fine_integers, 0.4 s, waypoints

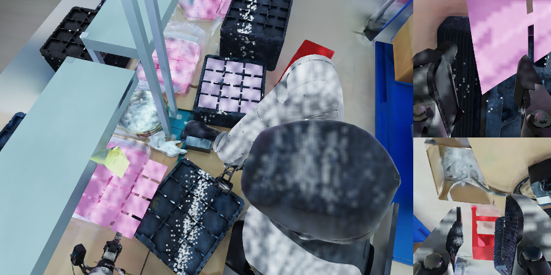R 238 -185 209, -8 -16 -98, 99 -10 -6, 27. L 518 261 150, 36 -64 -68, -5 -74 67, 37. Camera 185 172 1146, 20 -40 -89, -89 -45 0
23803,-18451,20895,22642,20649,-2515,2744,51805,26111,14953,23589,1096,4652,3669

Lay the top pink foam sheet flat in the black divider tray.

16719,-4953,16033,23219,19768,-3447,2691,52893,26422,13718,22509,1726,2829,3628
